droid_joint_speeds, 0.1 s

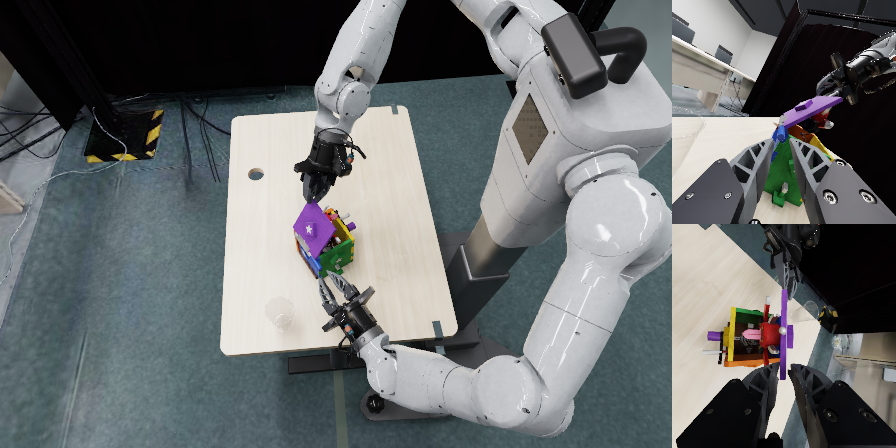R joints 26 -44 -51 -111 29 6 19, 440 -93 230, 31 46 -83, 77 40 50, 16. L joints 44 -44 15 -68 -102 -36 -48, 419 72 135, 47 -88 1, -77 -40 49, 19. Camera 428 470 1071, -4 -50 -86, -100 9 0

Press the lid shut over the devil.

[0.10, 0.08, -0.02, -0.06, 0.00, -0.01, 0.06, 0.81, 0.00, 0.00, 0.00, 0.00, 0.00, 0.00, 0.00, 0.76]
